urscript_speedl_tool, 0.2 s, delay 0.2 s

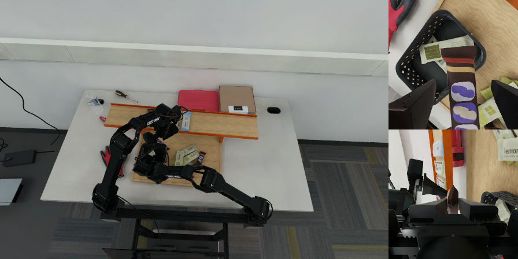R -138 1011 471, 12 37 92, -8 93 -37, 19. L -166 1013 517, -27 96 -9, 79 27 55, 55. Camera 1213, 2 86 50, 100 -3 0

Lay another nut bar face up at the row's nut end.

speedl(in_tool([0.000, -0.003, -0.001, 0.00, 0.00, 0.00]), a=5) # right
rq_move(237) # right
speedl(in_tool([0.003, 0.000, 0.000, 0.00, 0.00, 0.00]), a=5) # left
rq_move(95) # left
